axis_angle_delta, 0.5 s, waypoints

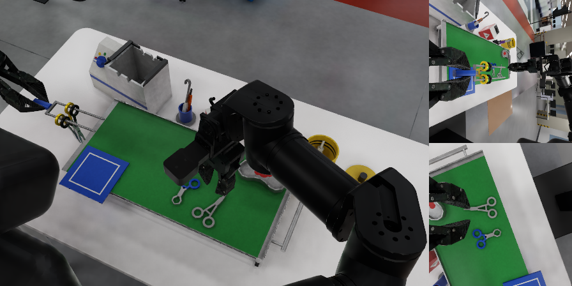R 404 -124 146, -4 7 -100, 35 94 5, 25. L 382 281 232, -1 -91 -42, -100 1 -1, 14. Camera -14 -316 1007, 50 23 -83, 42 -91 0

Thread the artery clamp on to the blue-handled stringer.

right position: 0.0 -1.0 -0.1; rotation: -0.68 -0.46 0.57 5.6; gripper: 2.6
left position: 0.0 0.0 0.0; rotation: -0.60 0.78 -0.18 0.1; gripper: 0.0
